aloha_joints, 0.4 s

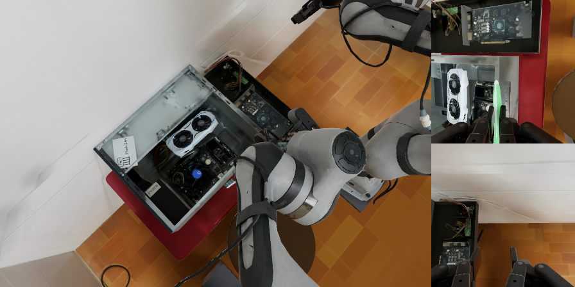R joints -4 -37 -12 -150 -2 134 -13, 433 -455 333, 38 0 -93, 0 -100 0, 42. L joints -28 -15 -40 -136 11 132 15, 239 -96 250, 32 -1 -95, -95 -1 -32, 10. Camera 211 123 997, 18 -18 -97, -71 -70 0
[-0.481, -0.257, -0.691, -2.382, 0.191, 2.305, 0.269, 0.12, -0.062, -0.645, -0.204, -2.617, -0.036, 2.341, -0.234, 0.47]

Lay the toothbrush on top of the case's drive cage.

[-0.492, -0.288, -0.680, -2.386, 0.149, 2.274, 0.317, 0.00, -0.062, -0.645, -0.204, -2.617, -0.036, 2.341, -0.234, 0.47]
